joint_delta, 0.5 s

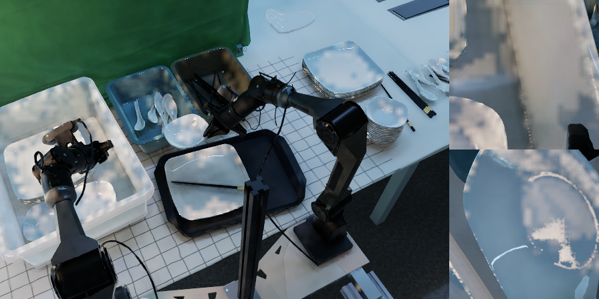R joints 13 89 -62 46 49 22, 331 -101 172, 26 60 -75, -49 -59 -64, 4. L joints -1 72 -62 -31 51 12, 332 207 247, 54 -40 -74, -12 -91 40, 29. Camera -410 213 1142, 55 -27 -79, -44 -90 0

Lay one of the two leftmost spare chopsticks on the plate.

R386391680550458415496 L490325601708488393501
